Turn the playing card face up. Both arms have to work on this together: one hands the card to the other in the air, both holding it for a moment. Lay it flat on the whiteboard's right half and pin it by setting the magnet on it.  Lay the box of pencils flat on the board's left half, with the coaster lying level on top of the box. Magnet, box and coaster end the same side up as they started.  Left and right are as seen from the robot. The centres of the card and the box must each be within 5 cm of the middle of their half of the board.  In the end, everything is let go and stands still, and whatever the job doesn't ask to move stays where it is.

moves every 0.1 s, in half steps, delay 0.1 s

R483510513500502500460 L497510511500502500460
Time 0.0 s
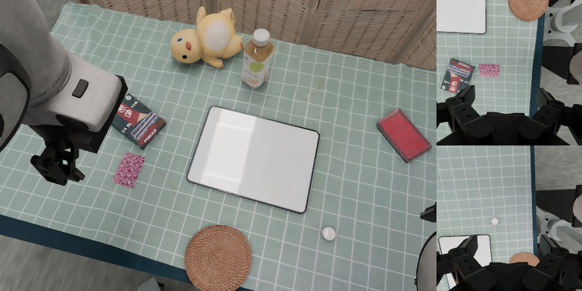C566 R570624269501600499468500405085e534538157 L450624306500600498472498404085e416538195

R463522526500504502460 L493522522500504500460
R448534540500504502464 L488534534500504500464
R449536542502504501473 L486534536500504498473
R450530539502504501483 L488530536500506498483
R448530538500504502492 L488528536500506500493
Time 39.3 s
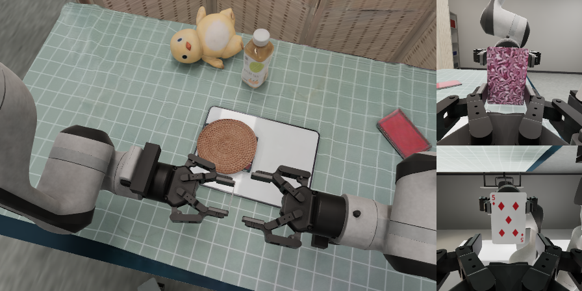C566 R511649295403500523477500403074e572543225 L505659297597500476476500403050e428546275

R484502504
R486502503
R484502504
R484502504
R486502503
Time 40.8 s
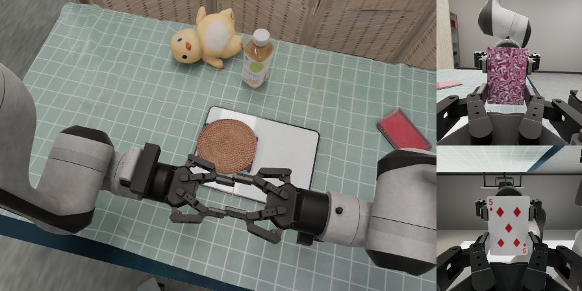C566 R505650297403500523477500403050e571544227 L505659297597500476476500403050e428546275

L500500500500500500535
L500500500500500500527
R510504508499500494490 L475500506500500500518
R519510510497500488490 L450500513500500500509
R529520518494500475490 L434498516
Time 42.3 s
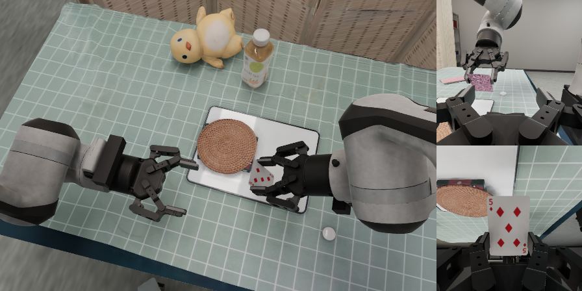C566 R520666311425564519475499403050e557538222 L488659301597500477477500403085e421546275

R524534531488502462490 L484500504
R524534531488502462490 L484500502
R524534531490500461490 L484500502
R526534531489500464490 L484500502
R529534532489502464490 L484500504
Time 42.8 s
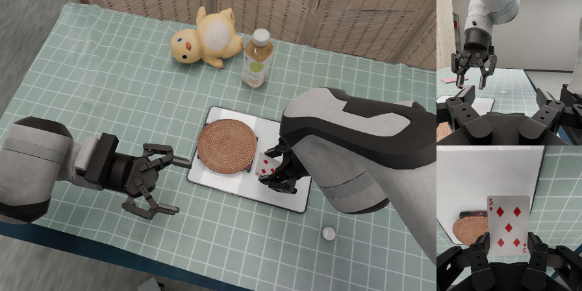C566 R527675319455588512474499404050e554540228 L484659302597500477477500403085e420546275

R527532534488502462490 L484500502
R527532533490500461490 L484502502
R526532531490500461490 L482500502
R530532532490502461490 L482500502
R526536529490502467490 L486500501
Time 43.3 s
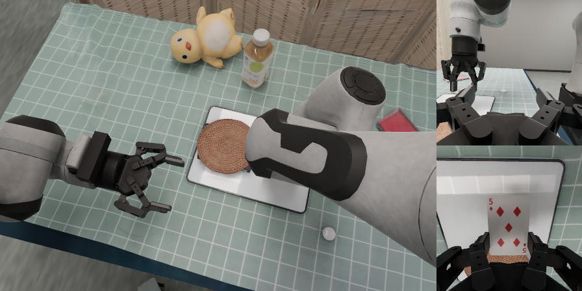C566 R533682326483598505473500404050e550544236 L481659303597500477477500403085e418547276

R515538521492502477490 L490500500
R514534515496502484490 L494500501
R511522510498500490490 L494500501
R504516507 L494500500
R501518504 L496502499
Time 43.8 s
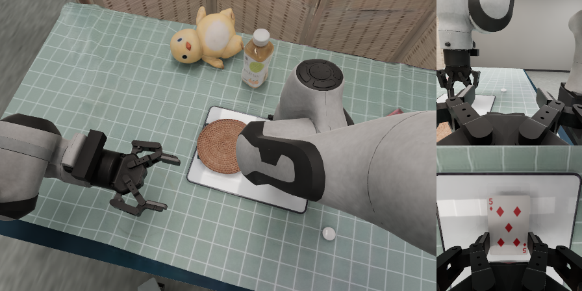C566 R536690330499600500472500404050e545550243 L479659303597500477477500403085e418547276

R504520501500500498490
R501518504
R501510504 L498500499
R501512504
R503514503
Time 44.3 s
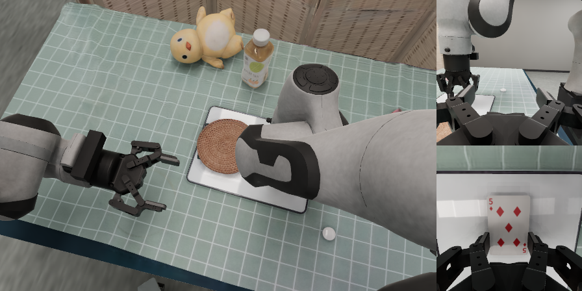C566 R536693330499600499473499404050e545552245 L479659303597500476476500403085e418547276

R501512504
R501506504501500498519
R500502502501500498519
R500502500500500498519
R500502500500500500512
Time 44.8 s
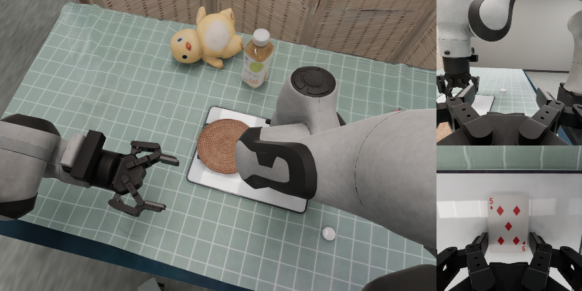C566 R536695330500600500473500404062e545553246 L479659303597500476476500403085e417547276

hold
hold
hold
R501480498
R505458495
R519454469500500500487
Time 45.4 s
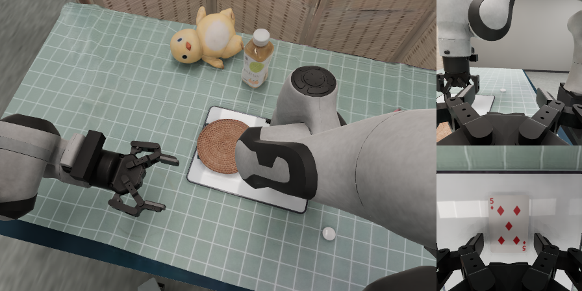C566 R536693330500600500473500404069e545552245 L479659303597500476476500403085e417547276

R531468443498500500487
R529490443498500500491
R526496448
R526496446
R532500437
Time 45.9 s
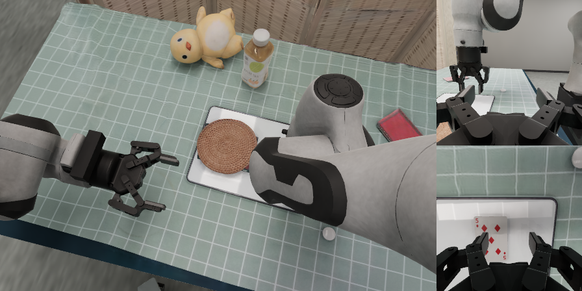C566 R543688319501600499473499404056e547544236 L479659303597500476476500403085e417547276

R536500437
R533500440
R531500443
R535500440
R533502440
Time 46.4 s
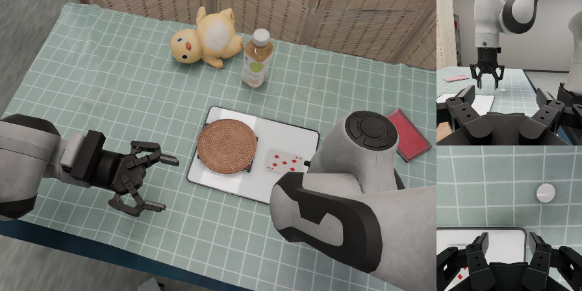C566 R552688304501600499472499404056e549540228 L479659303597500476476500403085e417547276

R531502443
R518500465
R514500474
R513502476
R517502469
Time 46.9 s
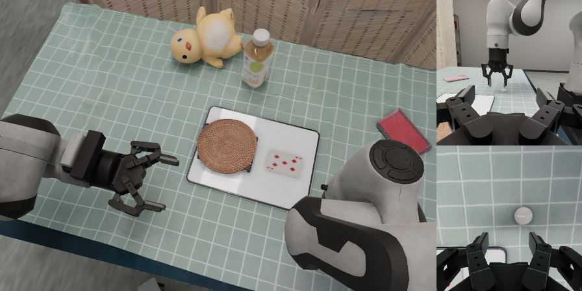C566 R558689293500600499473499404056e550537223 L479659303597500476476500403085e417547276

R515500476
R508498482
R507500486
R506500484
R509500485
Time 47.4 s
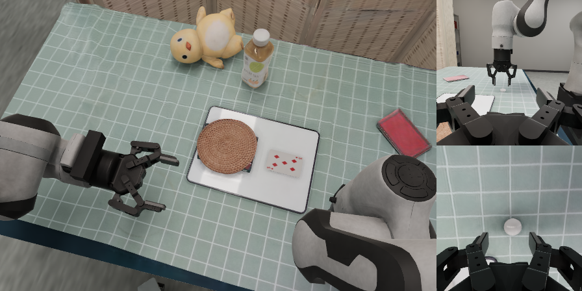C566 R561689288500600499473499404056e551536220 L479659303597500476476500403085e417547276

R507500486
R507498488
R502498491
R501498496
hold
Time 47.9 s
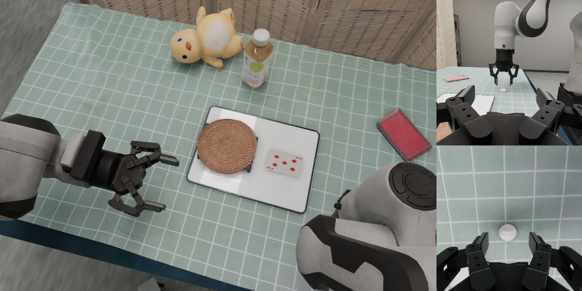C566 R563689286500600499472499404056e551536220 L479659303597500476476500403085e417547276

hold
R502516500
R504530501
R504528501
R503518503
R501510504
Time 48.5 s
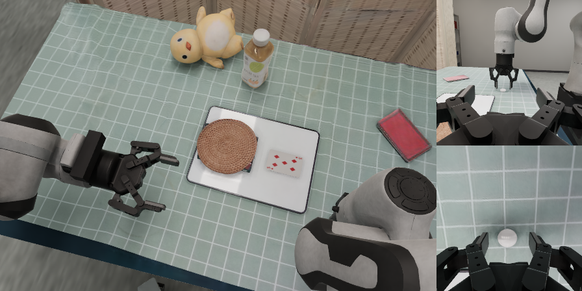C566 R563694286500600499472499404056e552538224 L479659303597500476476500403085e417547276

R500510500500500500460
R502508500500500500460
R502500500502500500460
R500498500500500500460
R500500498500500500467
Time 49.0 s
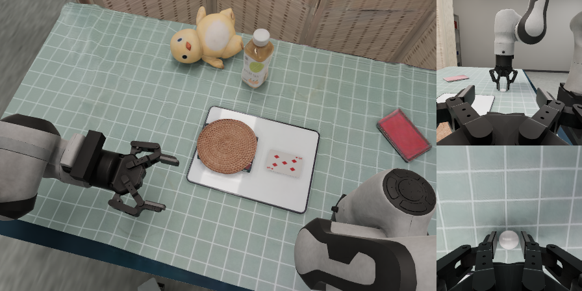C566 R563695286500600500472500404030e553539226 L479659303597500476476500403085e417547276

R500500498500500500473
R500492500500500500473
R500486500500500500473
R500476500
R500474498
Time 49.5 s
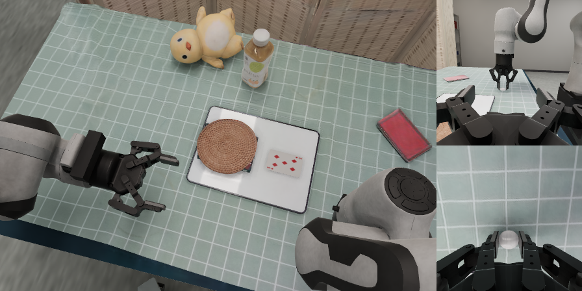C566 R563693286500600500472500404027e552538224 L479659303597500476476500403085e417547276

R500484498
R498494499
hold
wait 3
R492488516
R485476531
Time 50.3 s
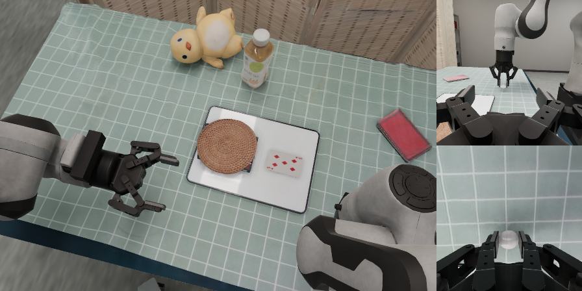C566 R563690286500600500473500404027e552537221 L479659303597500476476500403085e417547276

R474478552
R467490560
R466502562
R468504563
R470500563
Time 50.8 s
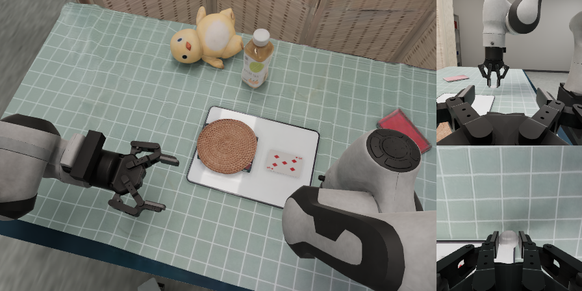C566 R556687300500600500473500404027e550538225 L479659303597500476476500403085e417547276

R469500565
R481500540
R481500540
R477500549
R465500568
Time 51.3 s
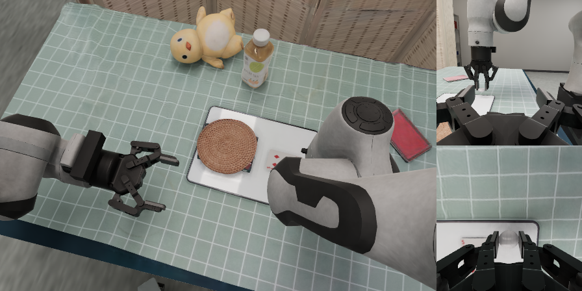C566 R549687313500600500472500404027e549542232 L479659303597500476476500403085e417547276

R478502545
R487502532
R489504530
R482506537
R485506531
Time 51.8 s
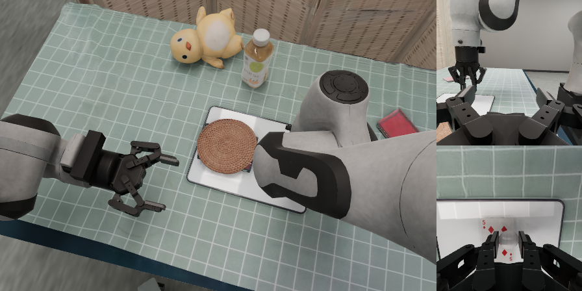C566 R543688324500600500473500404027e548546238 L479659303597500476476500403085e417547276

R494502516
R497506511
R496512507
R496516509
R499514511
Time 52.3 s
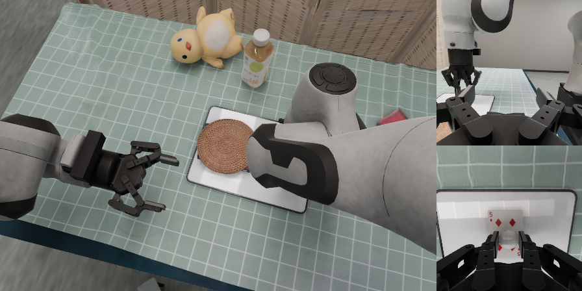C566 R541690328500600499473499404027e547549242 L479659303597500476476500403085e417547276

R500506506
R501508504
R500510502
R500510502
R502506501502500500525
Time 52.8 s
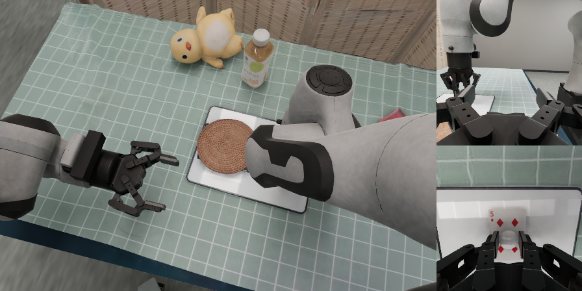C566 R541693328500600499473499404028e547550244 L479659303597500476476500403085e417547276

R503500503502500500525
R502500501500500498525
R502500500500500498517
R500500502500500498508
hold
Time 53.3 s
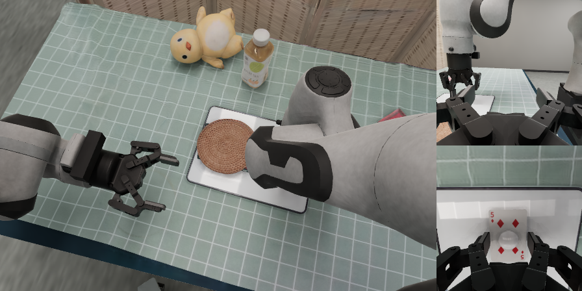C566 R541693329500600500473500404052e547551244 L479659303597500476476500403085e417547276

hold
hold
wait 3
R502482500
R502464500
R507436496500500500533
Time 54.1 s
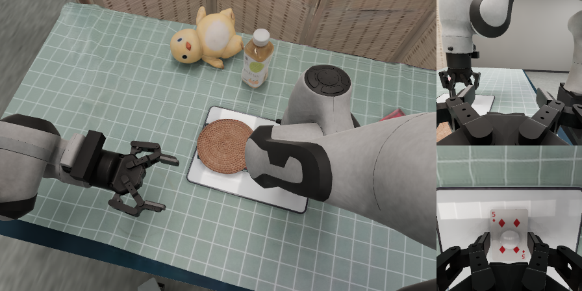C566 R541691329501600500472500404052e547550243 L479659303597500476476500403085e417547276

R510422491499500502533
R522418488499500502530
R528418489499500502521
R518452491500500500512
R502486493
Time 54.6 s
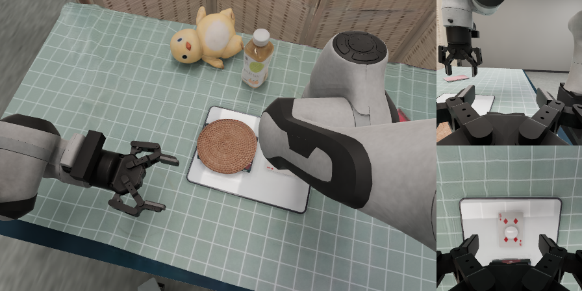C566 R546672328501600500472500404084e547542233 L479659303597500476476500403085e417547276

R493510496
R498506499
hold
hold
R497502497
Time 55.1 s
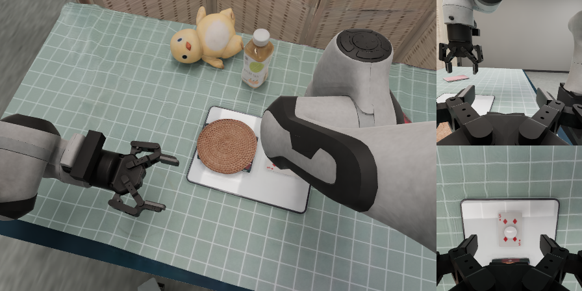C566 R546672328501600500472500404085e547541231 L479659303597500476476500403085e417547276

hold
hold
hold
hold
hold
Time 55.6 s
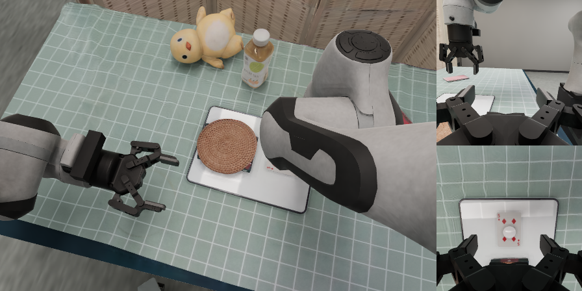C566 R546672328500600500472500404085e547541231 L479659303597500476476500403085e417547276

hold
hold
hold
hold
hold
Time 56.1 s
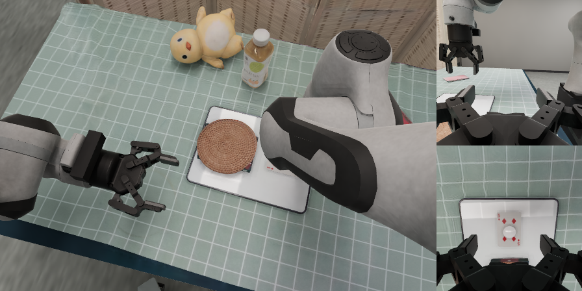C566 R546672328500600500472500404085e547541231 L479659303597500476476500403085e417547276

hold
hold
hold
hold
hold
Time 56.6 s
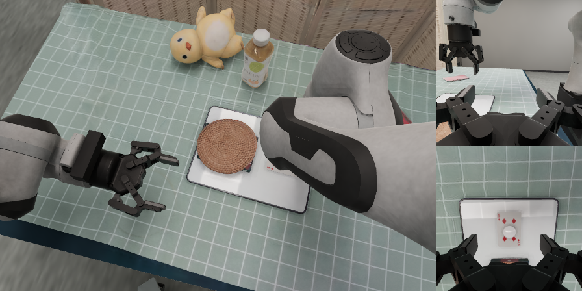C566 R546672328500600500472500404085e547541231 L479659303597500476476500403085e417547276

done
